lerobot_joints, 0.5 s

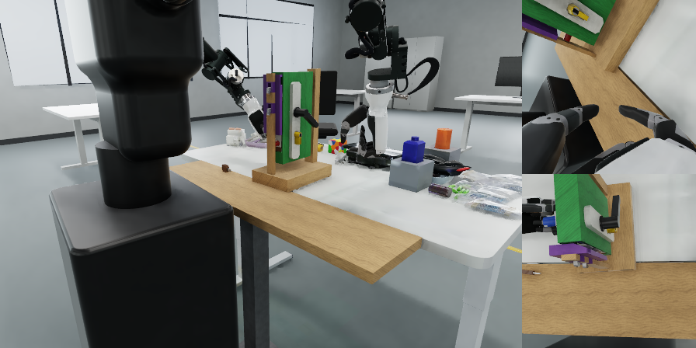R joints 102 -32 -60 75 30 15 -19, 405 -235 167, -18 77 -61, 57 -42 -70, 21, tips -3 115 203, -4 157 209, -13 120 143, -34 125 145, -52 130 146. L joints -81 21 40 -52 -62 -23 27, 475 85 174, 16 -99 -1, 35 6 -93, 37, tips 10 106 207, 12 164 212, 20 120 144, 41 126 145, 59 131 145. Camera -231 -769 348, 55 78 -30, 81 -58 -1
{"right_j1.pos": 101.7, "right_j2.pos": -31.6, "right_j3.pos": -60.1, "right_j4.pos": 75.0, "right_j5.pos": 30.3, "right_j6.pos": 15.1, "right_j7.pos": -18.9, "right_grip.pos": 20, "right_thumb_x.pos": -3.1, "right_thumb_y.pos": 115.3, "right_thumb_z.pos": 203.2, "right_index_x.pos": -3.9, "right_index_y.pos": 157.0, "right_index_z.pos": 208.9, "right_middle_x.pos": -12.7, "right_middle_y.pos": 120.2, "right_middle_z.pos": 143.3, "right_ring_x.pos": -33.8, "right_ring_y.pos": 124.7, "right_ring_z.pos": 144.7, "right_little_x.pos": -51.8, "right_little_y.pos": 130.4, "right_little_z.pos": 146.1, "left_j1.pos": -81.0, "left_j2.pos": 20.5, "left_j3.pos": 40.5, "left_j4.pos": -51.5, "left_j5.pos": -61.9, "left_j6.pos": -23.2, "left_j7.pos": 26.7, "left_grip.pos": 35, "left_thumb_x.pos": 10.5, "left_thumb_y.pos": 106.4, "left_thumb_z.pos": 206.9, "left_index_x.pos": 12.3, "left_index_y.pos": 163.5, "left_index_z.pos": 212.1, "left_middle_x.pos": 20.2, "left_middle_y.pos": 119.6, "left_middle_z.pos": 144.0, "left_ring_x.pos": 40.6, "left_ring_y.pos": 125.6, "left_ring_z.pos": 145.0, "left_little_x.pos": 58.5, "left_little_y.pos": 130.8, "left_little_z.pos": 145.5}

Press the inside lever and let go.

{"right_j1.pos": 101.7, "right_j2.pos": -31.6, "right_j3.pos": -60.1, "right_j4.pos": 75.0, "right_j5.pos": 30.3, "right_j6.pos": 15.1, "right_j7.pos": -18.9, "right_grip.pos": 25, "right_thumb_x.pos": -3.1, "right_thumb_y.pos": 115.5, "right_thumb_z.pos": 203.2, "right_index_x.pos": -3.9, "right_index_y.pos": 156.8, "right_index_z.pos": 208.8, "right_middle_x.pos": -12.7, "right_middle_y.pos": 120.2, "right_middle_z.pos": 143.3, "right_ring_x.pos": -33.8, "right_ring_y.pos": 124.7, "right_ring_z.pos": 144.7, "right_little_x.pos": -51.8, "right_little_y.pos": 130.4, "right_little_z.pos": 146.1, "left_j1.pos": -86.5, "left_j2.pos": 23.2, "left_j3.pos": 44.2, "left_j4.pos": -58.7, "left_j5.pos": -59.4, "left_j6.pos": -23.1, "left_j7.pos": 17.8, "left_grip.pos": 38, "left_thumb_x.pos": 10.5, "left_thumb_y.pos": 106.5, "left_thumb_z.pos": 206.9, "left_index_x.pos": 12.3, "left_index_y.pos": 163.0, "left_index_z.pos": 211.9, "left_middle_x.pos": 20.2, "left_middle_y.pos": 119.7, "left_middle_z.pos": 144.0, "left_ring_x.pos": 40.6, "left_ring_y.pos": 125.6, "left_ring_z.pos": 145.0, "left_little_x.pos": 58.5, "left_little_y.pos": 130.8, "left_little_z.pos": 145.5}
